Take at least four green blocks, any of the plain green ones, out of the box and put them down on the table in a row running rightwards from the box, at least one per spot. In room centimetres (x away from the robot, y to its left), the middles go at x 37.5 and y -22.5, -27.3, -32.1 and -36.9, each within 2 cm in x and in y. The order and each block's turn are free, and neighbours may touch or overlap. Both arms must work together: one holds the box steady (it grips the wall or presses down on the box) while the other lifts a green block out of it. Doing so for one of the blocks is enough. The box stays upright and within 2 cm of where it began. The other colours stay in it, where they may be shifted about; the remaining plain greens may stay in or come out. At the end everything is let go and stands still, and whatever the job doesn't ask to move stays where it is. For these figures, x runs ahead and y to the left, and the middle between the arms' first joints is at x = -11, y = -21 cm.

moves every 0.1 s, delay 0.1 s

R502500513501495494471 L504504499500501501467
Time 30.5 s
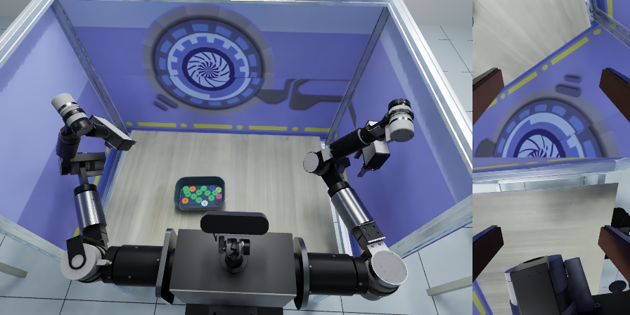C556 R611720386497600498490497401074e572717388 L389719420503583555420469551074e340723390

R505500525503490487472 L508508498499503502467
R499500545505482480490 L514514496498505503488
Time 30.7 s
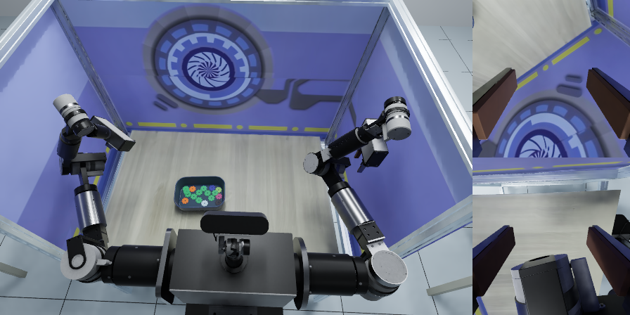C556 R612720390504600499495499400052e572719388 L391720420503584555421468552049e341724390

R493500563507475475500e494529497 L519519495497507505500
R479504565507473478500e485528493 L524524494495511507500
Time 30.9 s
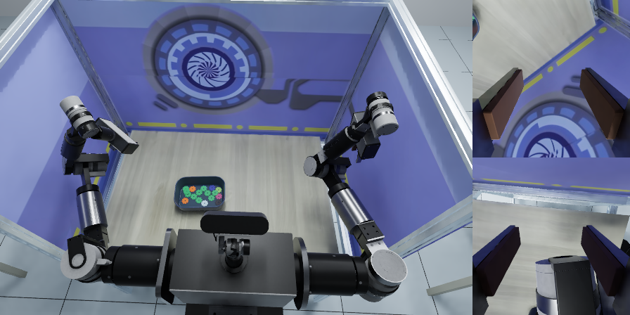C556 R612719402521598505512503401047e572725388 L394723418503584553424467556043e343725391

R465506563507473483500 L527527492495514508500
R457511554506476487500 L527527492494515508500
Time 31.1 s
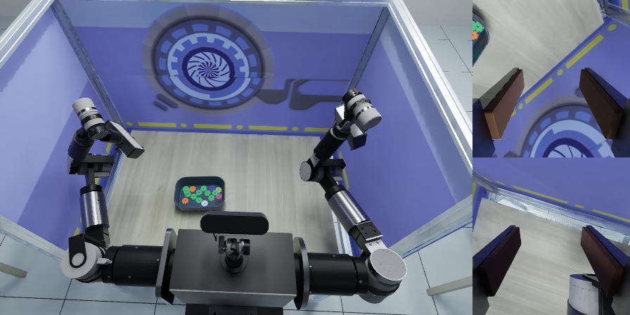C556 R607720416534593516532504405046e568731387 L399729417502586550432465564043e347727393

R448516549504476489500e486525490 L527527493493516509500
R444521539503477493500e492525492 L526526493494517509500
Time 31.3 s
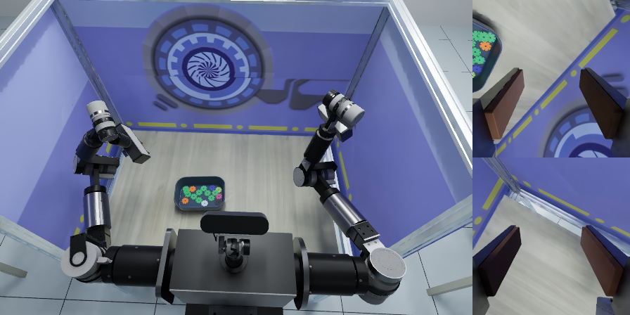C556 R598722428539588527550504413046e564736384 L405734415502589546443464573043e351730394

R443524533502478495500 L526526493494518509500
R438528526501479497500 L525525493493519508500
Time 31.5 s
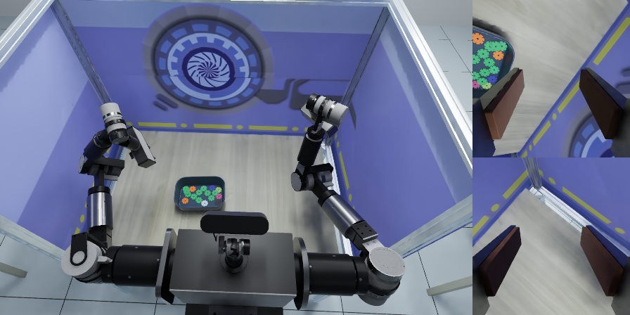C556 R586727438538585536565503424046e561741382 L411740413502591542456463582043e355732395

R437532518500480499500e492522490 L524524493493519508500
R437535511498480500500e502523495 L524524493493519508500
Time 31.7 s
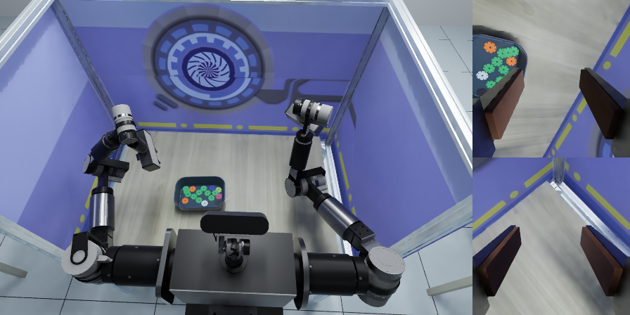C556 R572733444533584542576502435046e557746379 L416745412502593537471465589043e358734396

R439537505497482501500 L524524493493519507500
R439539497496483502500 L523524493493519506500
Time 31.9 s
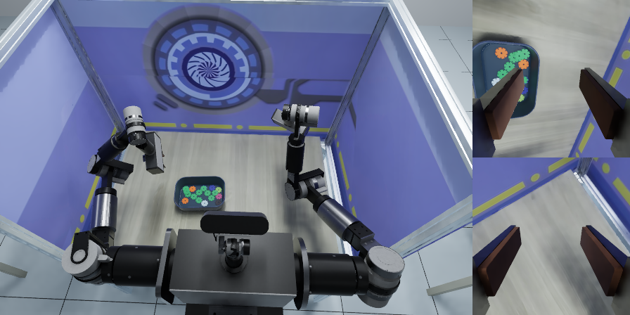C556 R558741446526585545585502447046e557751377 L422751410501595532487469594043e362737397

R439541491495483503500e503519495 L523524493493519506500
R443541486494484504500e505518496 L523523493493519505500
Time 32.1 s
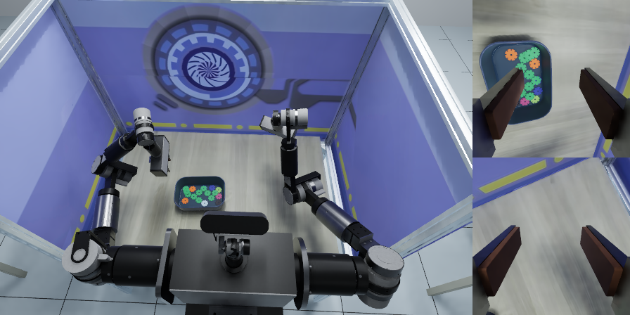C556 R545749446518587545591502459046e557755375 L427756408501596527503473596043e365739398

R445542481493485504500 L524524493493520505500
R447542474491486504500 L524525493493520504500
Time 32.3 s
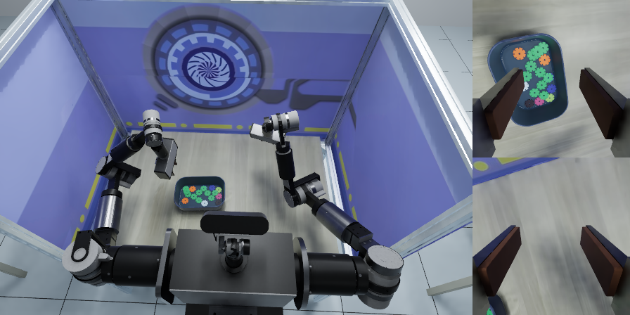C556 R532759443510590543595504470046e557759374 L432761407501598522519478596043e368741398

R449542469490487505500e504515495 L523525492493520503500
R453541465490488505500e505516495 L522528493493520503500
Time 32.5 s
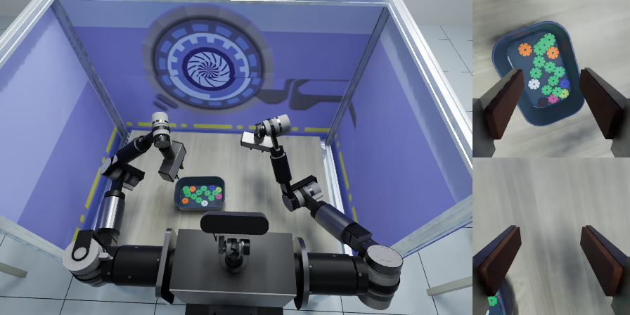C556 R520768437502593537598506480046e557763372 L437766405501599517534484593043e372744398

R456541461489489505500 L523530493493519503500
R458540455487490505500 L522531493494518503500
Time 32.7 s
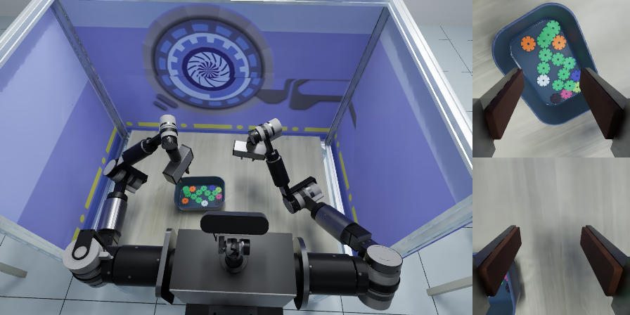C556 R509777430495595530599509488046e557766371 L442773403501599511548490587043e375747398

R461538451486490505500e504514494 L520532494494517502500
R465538449488492504500e505517492 L517534494494515501500
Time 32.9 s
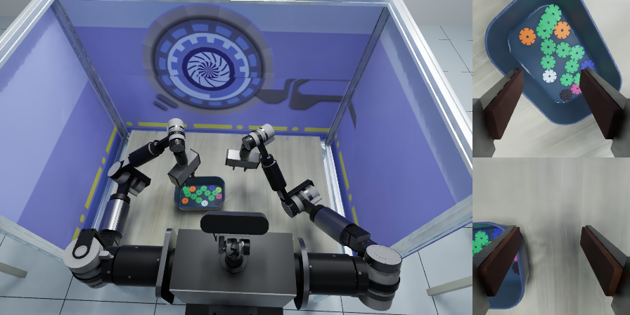C556 R499785420489597519599513495046e557769368 L447780402500600507560495580043e378751397

R470539448489494503500 L515536495495514501500
R477540464490495503500 L510533497497510500500
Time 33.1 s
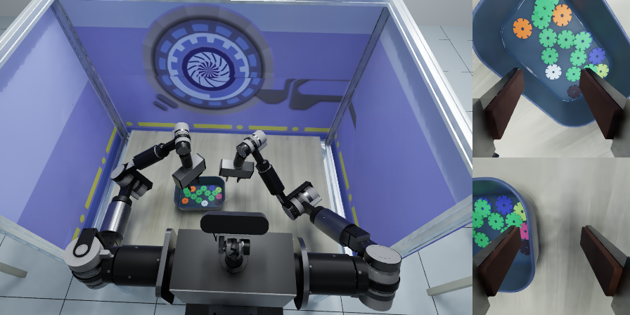C556 R492794409485598510599515499046e558773366 L451787401500600503569498572043e379755396

R483541478491496502500e507515493 L505530498498506500500
R491531489495498501500e511508501 L502522498499503500500
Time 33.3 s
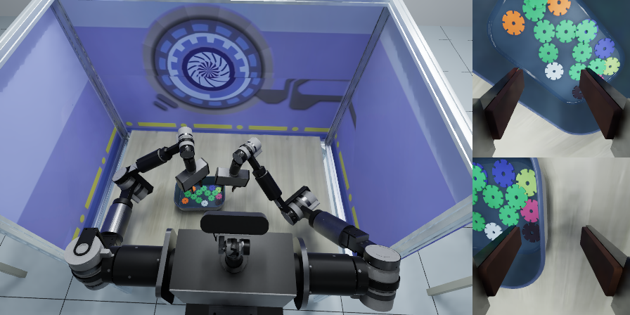C556 R487802403482598502598518501046e558777364 L453794400500600501574499568043e380759395

R498520498 L501515499
R499510500 L500508500
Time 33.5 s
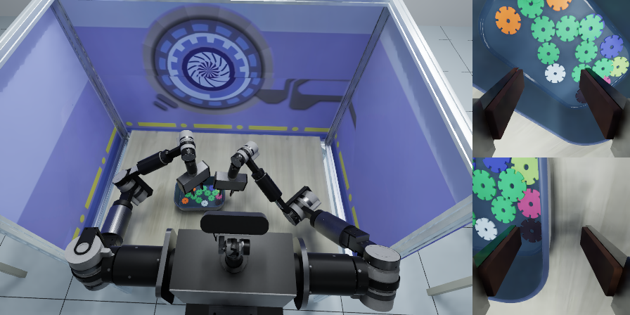C556 R485808401481598500598519502046e559779364 L453798400500600500575500567043e379761394

R500502500 L499502500
hold
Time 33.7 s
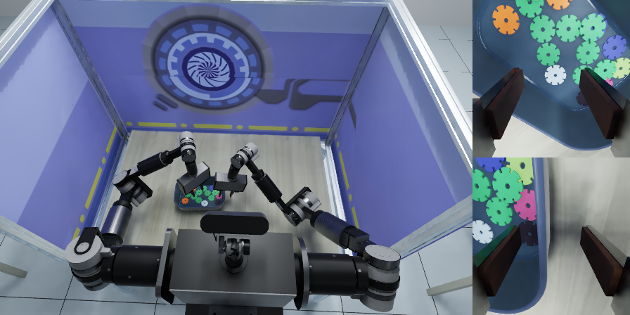C556 R485810401481598500598519502046e560779363 L453799400500600500575500567043e379762393

hold
hold
R497499499500499500460 L500504499
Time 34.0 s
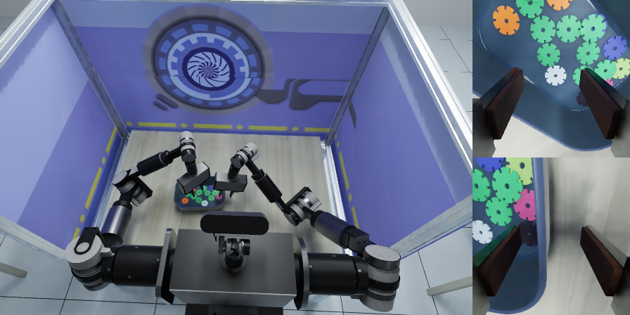C556 R485810401481598500598519502046e560779363 L453799400500600500575500567043e379762393

R495499499500499500460 L500508499500499500500
R497499500501500500476 L498518499500497501500
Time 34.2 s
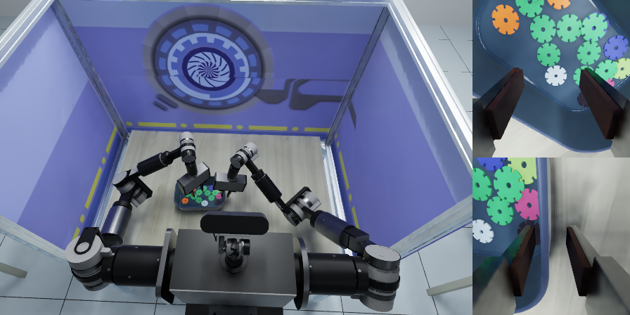C556 R484810401481598499598519502015e560779363 L453801400500600500575500567043e378763393

R500500500501500500492e511493512 L497527499500496501500
Re513491515 L498531499499496500500
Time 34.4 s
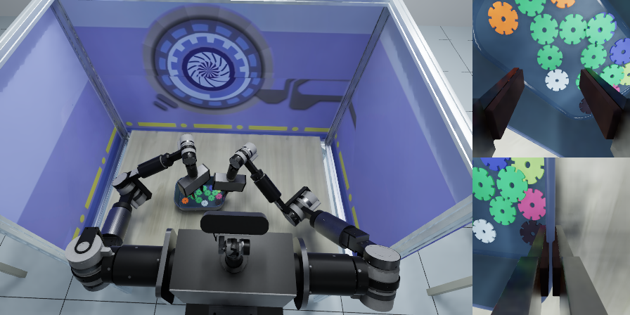C556 R484810401481598500598519503001e560778364 L452805400499600501573500569043e378765392

L499533499499496500500
L499520499
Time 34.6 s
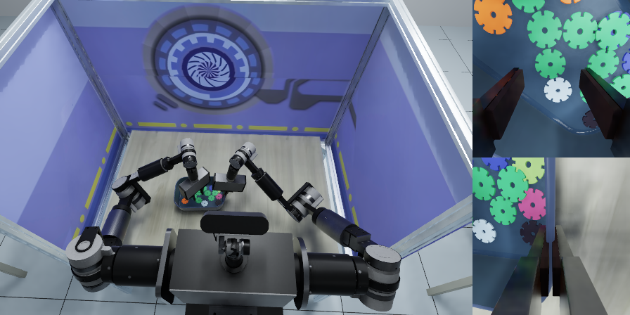C556 R484810401481598500598519503001e562777366 L452812400500600500571500571043e376769390

L499504499
hold
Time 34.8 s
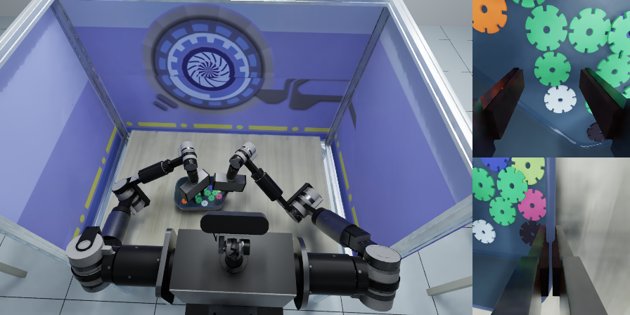C556 R484810401481598500598519503001e562777366 L452815399499600500570501571043e376771389

hold
hold
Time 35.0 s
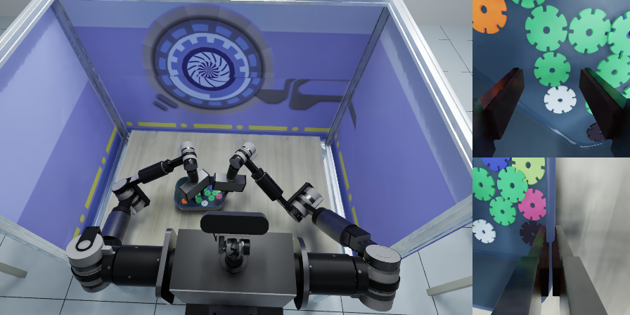C556 R484810401481598500598519503001e562777366 L452815399499600500570501572043e376771389

hold
hold
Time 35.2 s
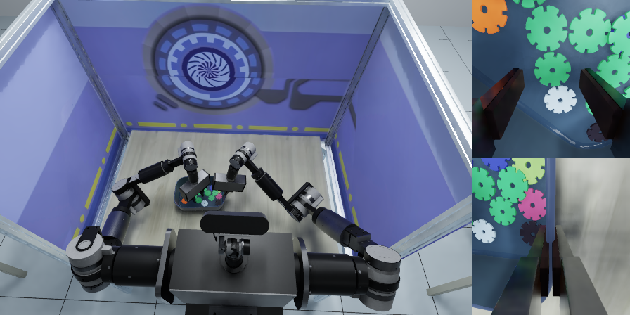C556 R484810401481598500598519503001e563777367 L452815399499600500570501572043e376771389

L500507500500502500500
L500514500500504500500
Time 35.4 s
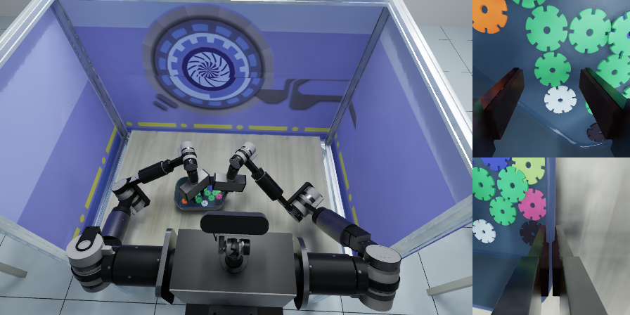C556 R484810401481598500598519503001e563777367 L452816399499600500570500571043e376771389

L499512500
L499507500
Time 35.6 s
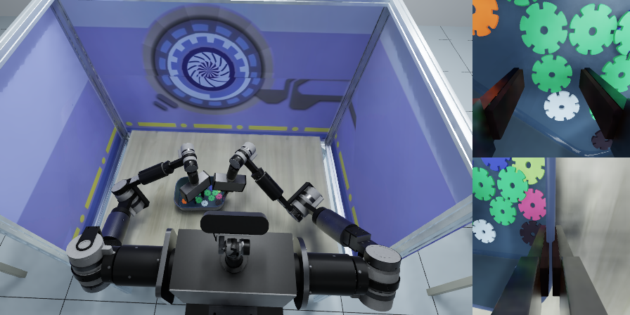C556 R484810401481598500598519503001e563777367 L452819400499600500572500569043e375772388

L500503500
hold
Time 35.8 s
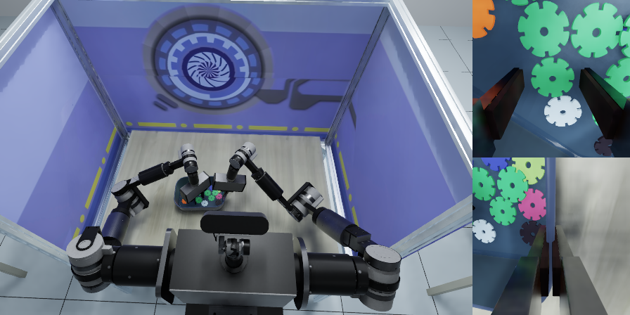C556 R484810401481598500598519503001e563777367 L452820400499600500572501569043e375773388

hold
hold
L500501500500500500485
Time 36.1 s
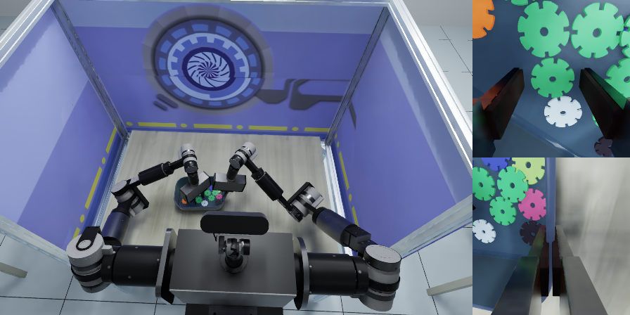C556 R484810401481598500598519503001e563777367 L452820400499600500572501569043e375773388

L500501500500500500485
L500500499500500500494
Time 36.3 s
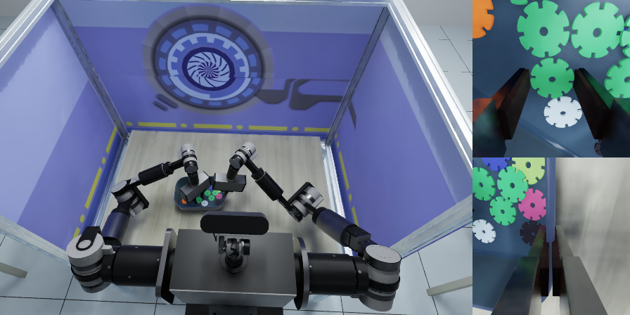C556 R484810401481598500598519503001e563777367 L452820400499600500572501569033e375773388

hold
hold
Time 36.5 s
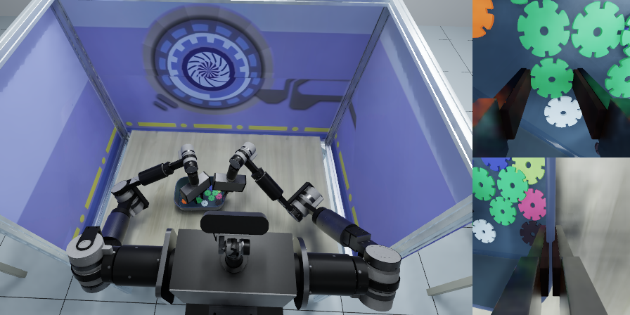C556 R484810401481598500598519503001e563777367 L452820399499600500572501569032e375773388

hold
L500487500500500500506
L500475500
L501455501
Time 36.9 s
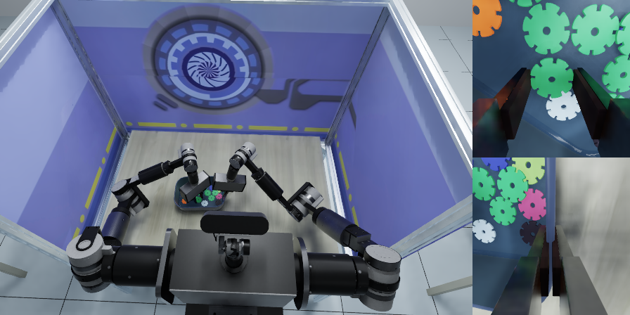C556 R484810401481598500598519503001e563777367 L452816399499600500572501569032e375771389

L500438501
L501447501
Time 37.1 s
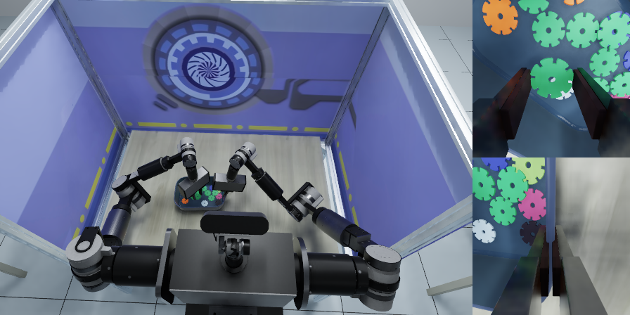C556 R484810401481598500598519503001e563777367 L452805399499600499572501569032e377766392

L502462501
L501481501
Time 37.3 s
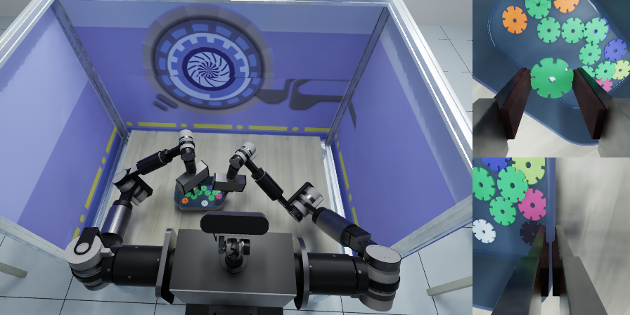C556 R484810401481598500598519503001e563777367 L452795399499600500572501569032e379760394

L500495501
hold
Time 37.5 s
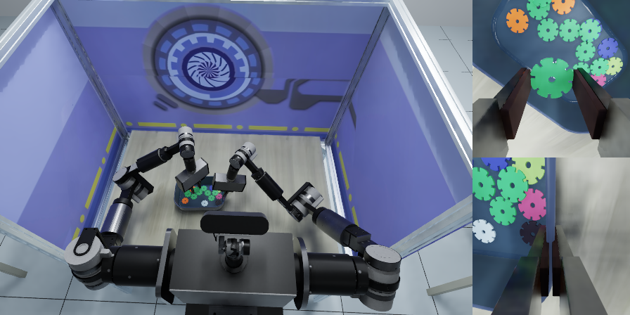C556 R484810401481598500598519503001e563777367 L452792399499600500572501569032e380758395

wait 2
R500500500499500500523 L501500500
R500500500499500500523 L502500501
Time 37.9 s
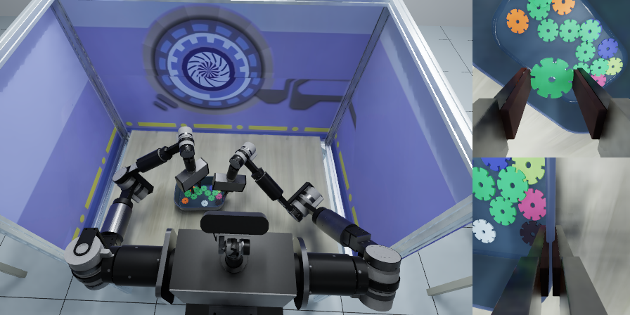C556 R484810401482598500598518502008e563777367 L452792400499600500572501569032e380758395

R502486501500500500509 L505500502
R505473501e505483515 L507500502
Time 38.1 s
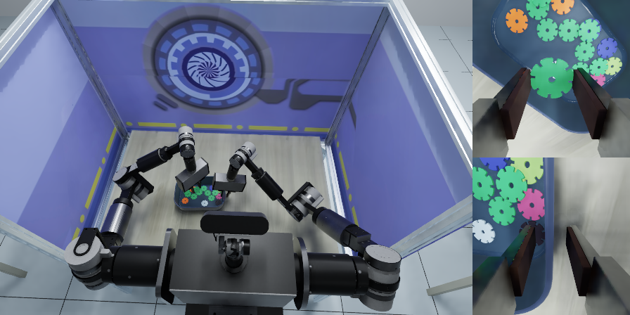C556 R484809401482598500598518502023e563776368 L453792400499600500572501569032e380758395

R516458507502501497500e507471522 L509500503500499500500
R529446514504502493500 L512500505500498500500
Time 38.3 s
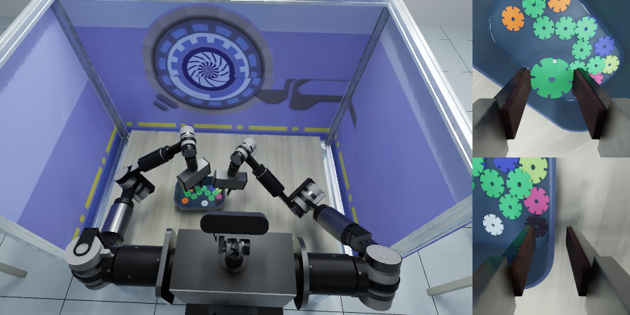C556 R486801401483598500598517502023e564771371 L454792400499600500572501569032e382757395

R541453525505503491500 L519500508500494500500
R552464534505503490500 L525500510500490500500
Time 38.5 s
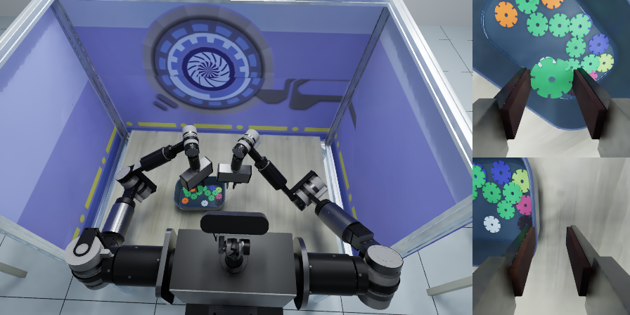C556 R494790405489599503599511501023e566764376 L457792402499600500570501571032e385756396

R556468537506504488500 L534500512500485500500
R557470536507505487500 L541500515500480500500
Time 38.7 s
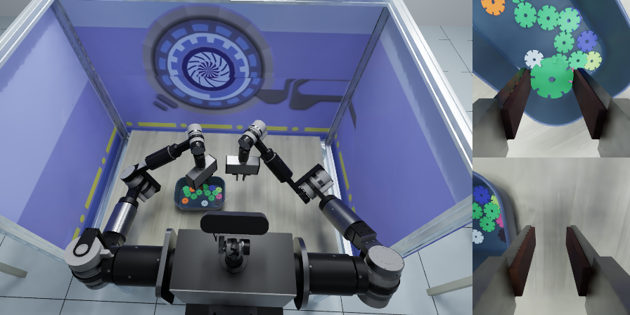C556 R506783412498600507600502498023e570758380 L464792404499600500563501578032e391755396

R556470536508504487500 L546500518501474500500
R557469537508504486500 L550500519501469500500
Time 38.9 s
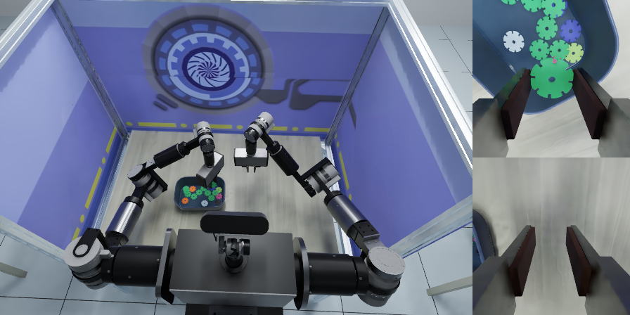C556 R519776419509599512600492495023e576751385 L473792407500600500547500588032e399753396

R556470536508504487500 L550508517500468500500
R558469536508504487500 L550518518500466500500
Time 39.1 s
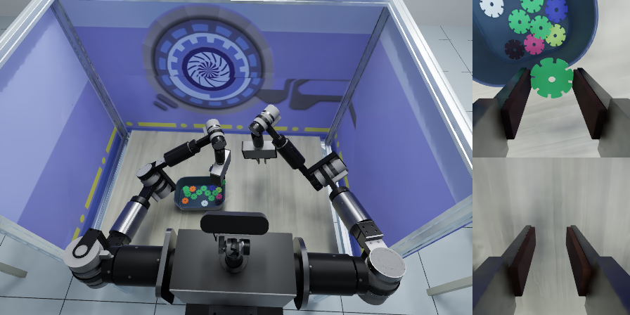C556 R532770427520596518598482491023e582744388 L484793411500600500524500597032e410750395

R556470535506504489500 L540535515500466500500e535499490
R554471535506503491500 L531549511499467500500e527507489
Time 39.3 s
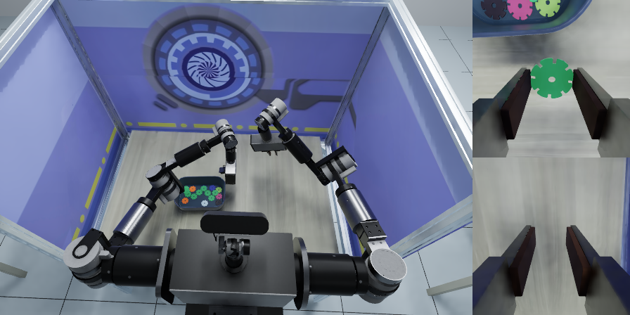C556 R545763434529593522595473487023e589738390 L495798415500600500497500600032e419750392

R542478526504502494500e519487505 L522546508499477501500
R529484517502502497500e511494502 L517539504500486501500
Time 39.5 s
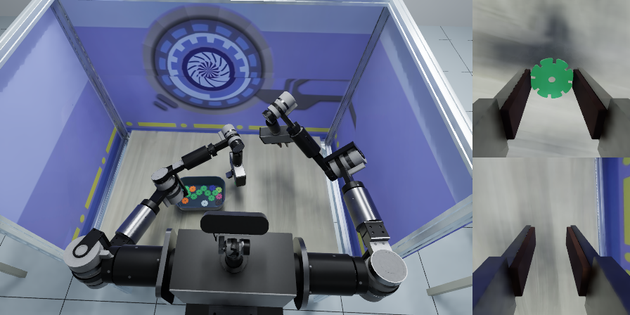C556 R556757440536590525593467484023e594733392 L501809417500600500474500597032e424752390

R513493508 L511526503500493500500
R503498502 L506516501
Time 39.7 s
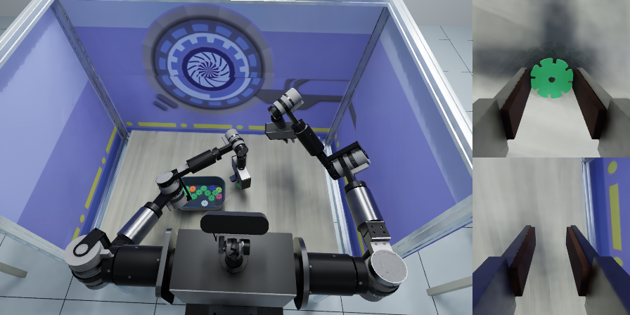C556 R561755443538589526592466483023e596732392 L504816418500600500466500594032e428754387

L503508501
Le499495502
